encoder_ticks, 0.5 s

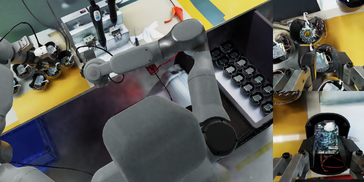R joints -146 -63 100 96 144 -1 65, 608 -54 43, 55 -6 -83, -10 -100 0, 35. L joints -21 -64 43 -50 -14 13 76, 685 82 110, 15 -48 -86, -98 6 -20, 23. Camera -74 93 1089, 40 -24 -88, -51 -86 0
381,1328,3186,3141,3686,2033,2793,35,1812,1315,2537,1476,1884,2196,2912,23

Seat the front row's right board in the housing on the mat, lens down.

374,1323,3185,3131,3684,2042,2796,24,1812,1315,2537,1476,1884,2196,2912,22
